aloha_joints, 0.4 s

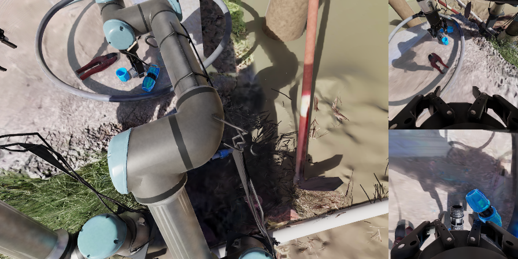R joints 120 -44 44 -88 -85 -104, 605 312 390, -7 6 -100, -72 -69 0, 71. L joints 131 -62 49 -72 -110 -48, 471 681 561, 14 -32 -94, -99 -2 -14, 88. Camera 100 -105 1033, 39 18 -90, 20 -97 -11
[2.280, -1.082, 0.859, -1.250, -1.913, -0.841, 1.00, 2.100, -0.771, 0.761, -1.541, -1.485, -1.807, 0.81]

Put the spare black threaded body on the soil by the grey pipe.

[2.280, -1.082, 0.859, -1.250, -1.913, -0.841, 1.00, 2.099, -0.773, 0.764, -1.541, -1.485, -1.808, 0.35]
